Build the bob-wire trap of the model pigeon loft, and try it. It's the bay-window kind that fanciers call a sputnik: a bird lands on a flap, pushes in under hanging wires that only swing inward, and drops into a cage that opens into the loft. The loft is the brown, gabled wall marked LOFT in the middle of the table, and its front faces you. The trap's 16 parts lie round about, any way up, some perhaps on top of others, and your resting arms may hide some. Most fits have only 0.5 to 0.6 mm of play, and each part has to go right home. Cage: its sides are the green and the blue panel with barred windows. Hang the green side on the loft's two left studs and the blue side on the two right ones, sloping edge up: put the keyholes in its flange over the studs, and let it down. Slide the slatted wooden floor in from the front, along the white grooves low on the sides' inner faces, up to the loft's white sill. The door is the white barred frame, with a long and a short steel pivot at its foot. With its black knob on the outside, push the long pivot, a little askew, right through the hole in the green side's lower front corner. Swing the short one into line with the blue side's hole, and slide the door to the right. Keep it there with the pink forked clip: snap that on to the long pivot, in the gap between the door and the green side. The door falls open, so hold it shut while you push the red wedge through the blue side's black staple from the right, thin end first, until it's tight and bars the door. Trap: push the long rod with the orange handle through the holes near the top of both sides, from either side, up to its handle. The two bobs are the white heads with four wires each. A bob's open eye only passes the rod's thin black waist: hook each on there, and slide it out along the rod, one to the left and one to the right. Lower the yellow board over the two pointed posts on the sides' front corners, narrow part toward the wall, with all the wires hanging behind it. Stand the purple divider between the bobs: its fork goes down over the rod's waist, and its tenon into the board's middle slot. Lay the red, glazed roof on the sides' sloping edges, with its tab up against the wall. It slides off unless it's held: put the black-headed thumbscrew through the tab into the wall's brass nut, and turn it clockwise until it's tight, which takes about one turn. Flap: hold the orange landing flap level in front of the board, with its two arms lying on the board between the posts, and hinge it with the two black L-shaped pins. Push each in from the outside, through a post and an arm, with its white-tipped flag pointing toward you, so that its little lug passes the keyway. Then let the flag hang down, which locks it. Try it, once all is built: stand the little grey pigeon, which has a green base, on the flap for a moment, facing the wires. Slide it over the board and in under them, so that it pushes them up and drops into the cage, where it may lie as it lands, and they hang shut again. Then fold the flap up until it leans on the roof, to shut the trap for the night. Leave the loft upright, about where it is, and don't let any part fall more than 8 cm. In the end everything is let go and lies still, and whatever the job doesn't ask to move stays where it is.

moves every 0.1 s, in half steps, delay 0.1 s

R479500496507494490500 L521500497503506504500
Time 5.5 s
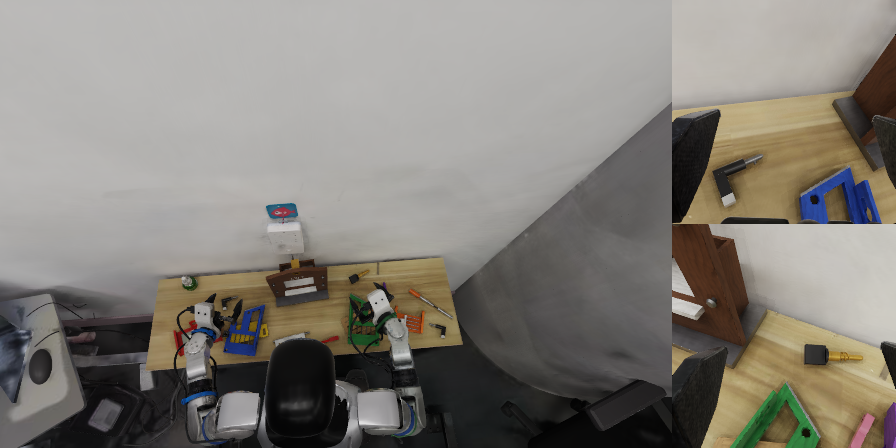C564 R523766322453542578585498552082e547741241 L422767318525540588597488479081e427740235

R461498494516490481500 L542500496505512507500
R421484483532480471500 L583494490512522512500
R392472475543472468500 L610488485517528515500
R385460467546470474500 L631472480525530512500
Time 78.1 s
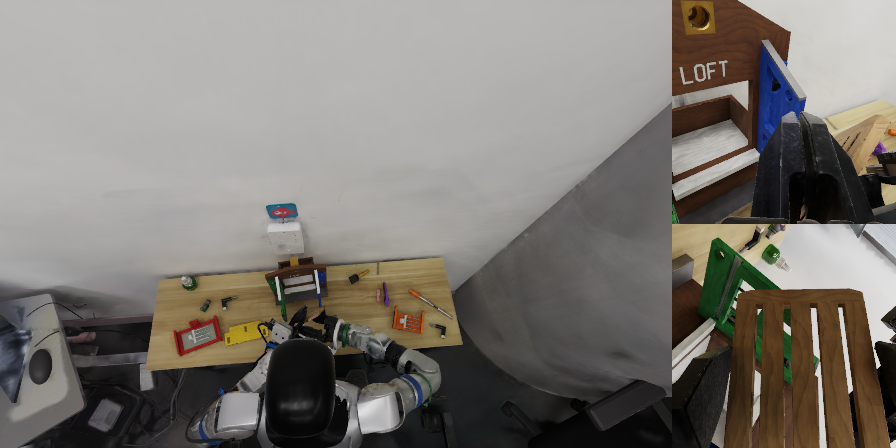C564 R479762300406521527467424445076e555730263 L482749307547509588588495454000e428741235

R497492505 L503504499
R497492505
R497490505
R496492507
R497492505
R497492505
R497492505
R497492505
R497492505
R497492505
R497492505
R497492505
R497492505
R497492505
R497492505
R497492505 L500500500500500500517
R497492505 L500500500500500500517
R497492505 L501500498500500500513
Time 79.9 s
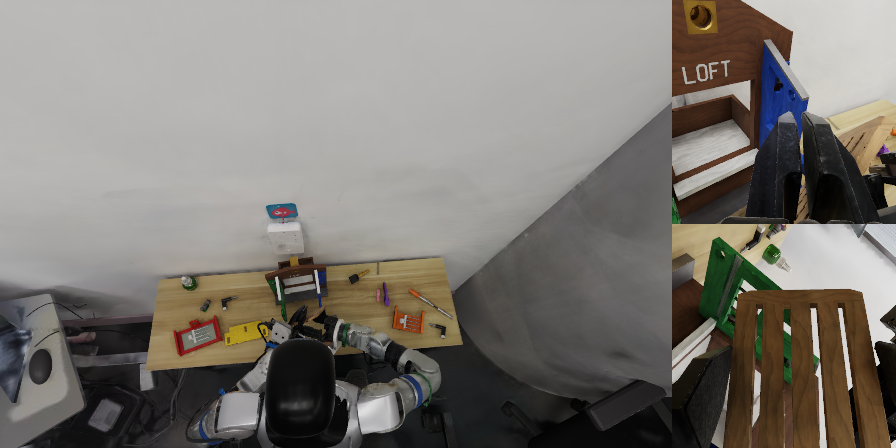C564 R479762301406521528466424444076e555730263 L480749308545510589590495456012e428741235

R496492504 L507500495
R496492504 L507500495
R496492504 L507500495
R496492504 L507500495
R496490504 L511500496
R496490504 L512500499
R496490504 L512500499
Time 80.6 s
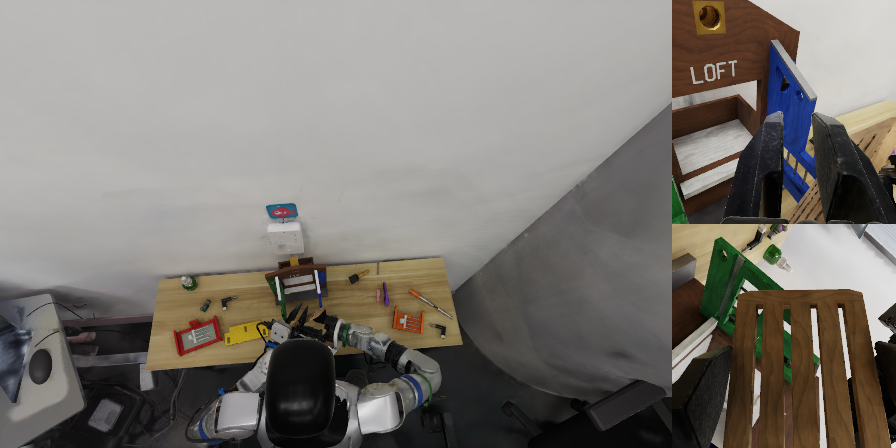C564 R479762301406522528466424444076e555730263 L480749308545509589589496456014e428741235

R496490504 L510502498
R496490504 L508502497500504500485
R496490504 L508502497500504500485
R496490504 L503502499500500500495
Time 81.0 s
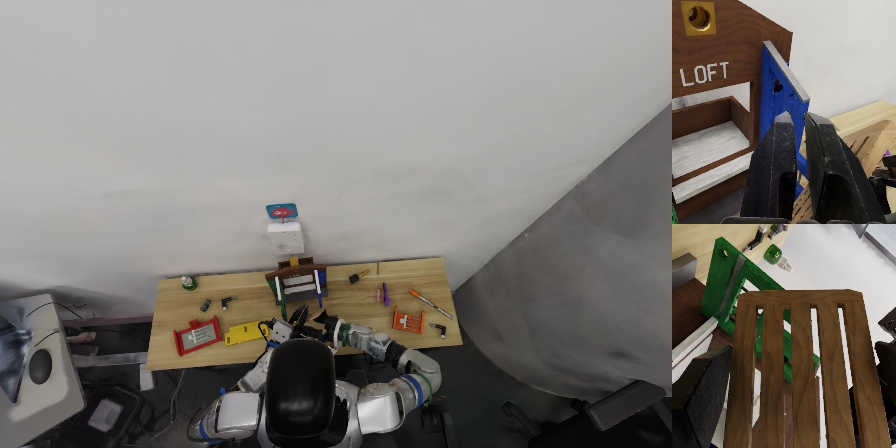C564 R479762301406522528466424444076e555730263 L482749308547509588588495453000e428741235

R496490504
R496492504
R496492504
R496492504
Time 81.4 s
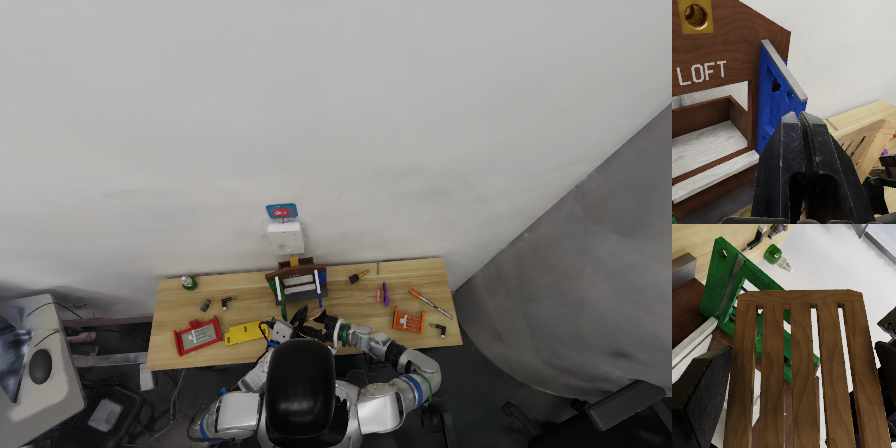C564 R479762301406522528466424444076e555730263 L482749308546509588589495455001e428741235

R496492504
R496492504
R496492503
R496492503
R496492503
R497492505
R496492503
R496492503
R496492504
R496492504
R498492504
R498492504
R496492504 L500500500500500500517
R496492503 L500500500500500500517
R496492503 L501500498500502500513
R496492504 L507500495500506500500
R496490504 L510498494498506499500
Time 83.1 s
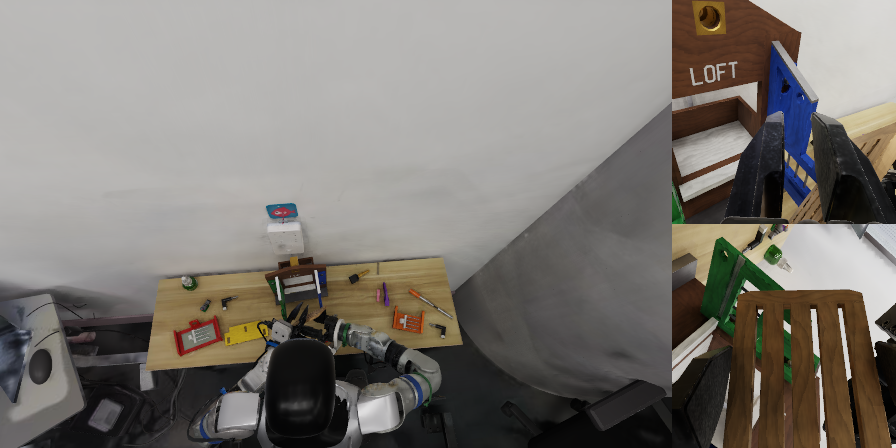C564 R479762301406522528466424444076e555730263 L481749308544509589590495457013e428741235

R496490504 L510498494498506499500
R496490504 L510498494498506499500
R496490504 L511498496501506498500
R496490504 L512498499501506498500
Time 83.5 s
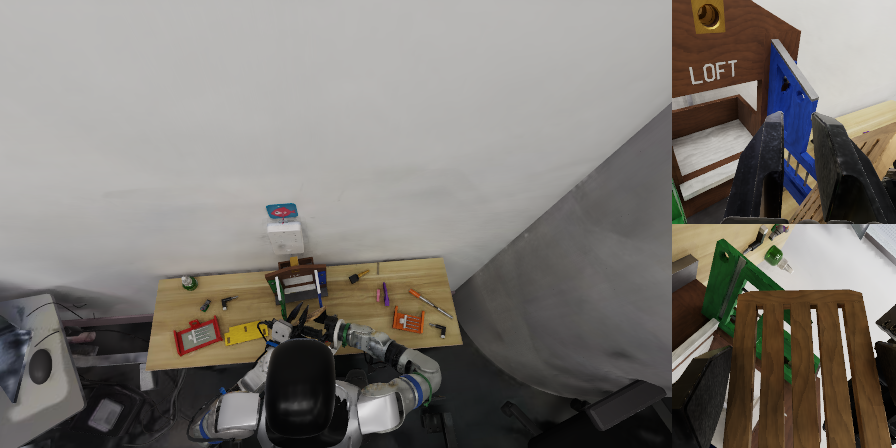C564 R479763301406522527466424444076e555730263 L481749308544510589590496456013e428741236

R496490504 L512498499
R496490504 L510498498
R496490504 L510500498498504499486
R496490504 L510500498498504499486
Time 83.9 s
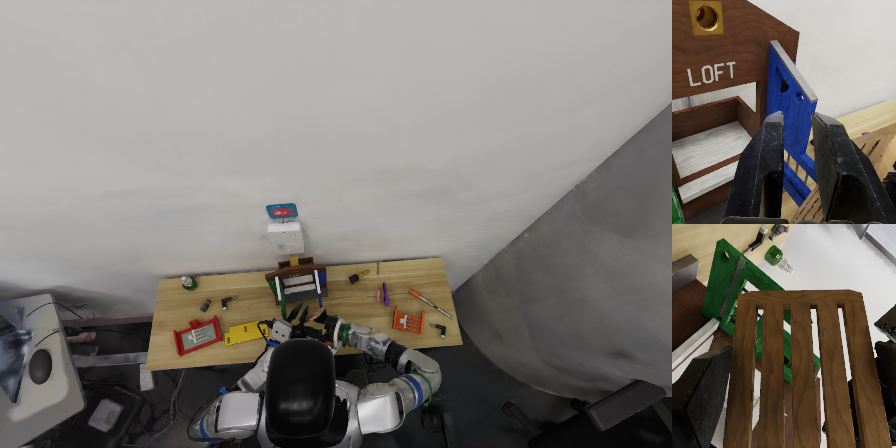C564 R479763301406522527466424444076e555730263 L482749308546509588589495454005e428742236

R496490504 L504498500498502499495
R496490504
R496490504
R496490504
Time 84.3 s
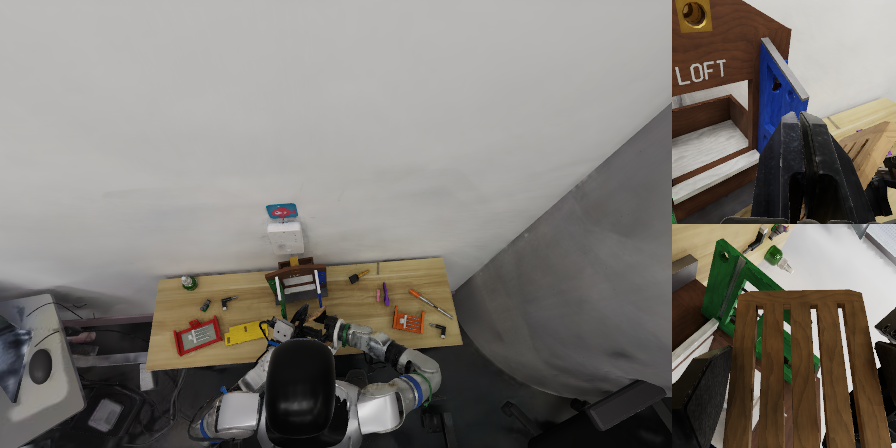C564 R479762301406522528466424444076e555730263 L482749308546510588589495454000e428742236

R496490504
R496490504
R496490504
R496490504
R496490504
R496490504
R496490504
R496490504
R496490504
R497490505
R497490505
R498490504
R496490503
R496490503 L500500500501500498517
R498492504 L500500500501500498517
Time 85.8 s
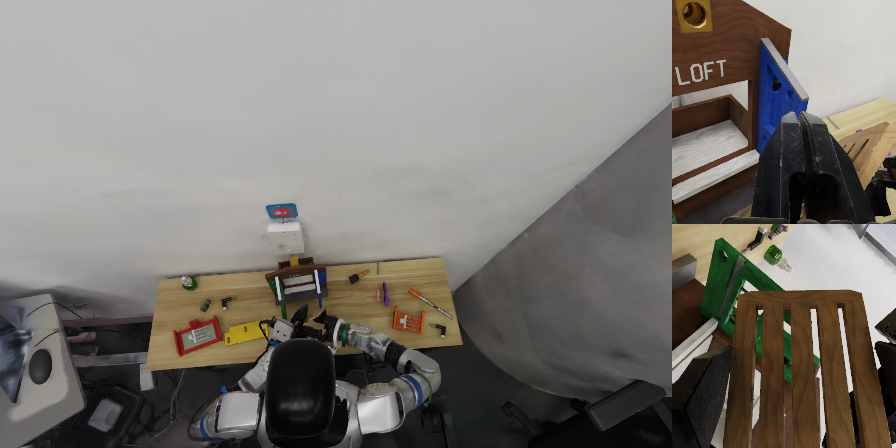C564 R479762301406522528466424444076e555730263 L482749308546509588589495454007e428742236

R498492504 L500502500500500500513
R496492503 L504508497
R496492503 L504508497
R496492503 L504508497
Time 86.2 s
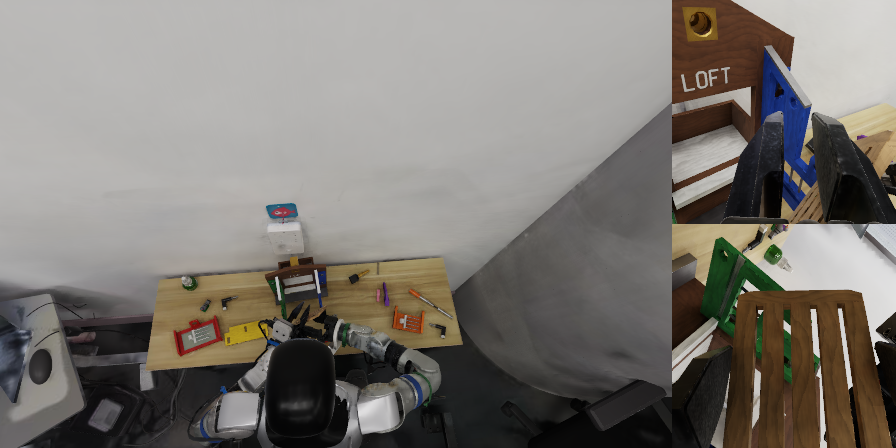C564 R479762301406522528466424444076e555730263 L482748309546508588589495454014e428741235

R496492503 L502508496
R496492503 L494506481
R496492503 L485504463
R498492504 L480500454
R497490505 L480498459
R498492504 L482498469
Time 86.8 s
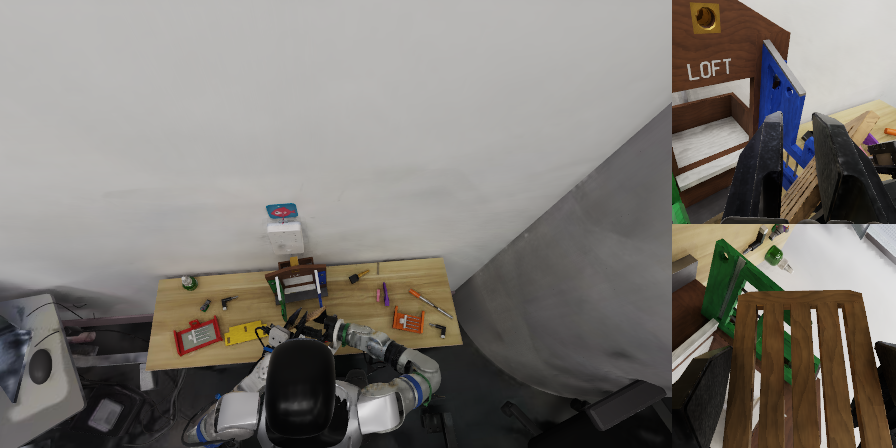C564 R479762301406522528466424444076e555730264 L480747302547508588588493453014e426739231

R499494502 L482502478
R501496503 L484504483
R500500496 L485504486
R499502493 L484504488500496504500
